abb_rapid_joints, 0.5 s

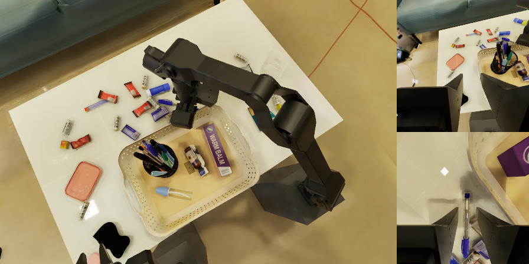R joints 25 136 118 -76 2 158, 406 -47 29, -5 -6 -100, -74 68 0, 27. L joints 26 39 66 -74 16 28, 170 261 267, 71 5 -70, -8 -99 -14, 26. Camera 178 60 651, 22 -13 -97, -50 -86 0
T_ROB_R: MoveAbsJ [24.9,136.5,118.4,-76.4,2.0,157.6], vmax, fine, tool0;
T_ROB_R: g_MoveTo 27.0;
T_ROB_L: MoveAbsJ [26.4,39.3,66.3,-73.7,15.9,27.6], vmax, fine, tool0;
T_ROB_L: g_MoveTo 26.2;

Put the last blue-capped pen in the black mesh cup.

T_ROB_R: MoveAbsJ [24.7,137.3,116.1,-73.7,2.2,157.6], vmax, fine, tool0;
T_ROB_R: g_MoveTo 0.0;
T_ROB_L: g_MoveTo 26.4;
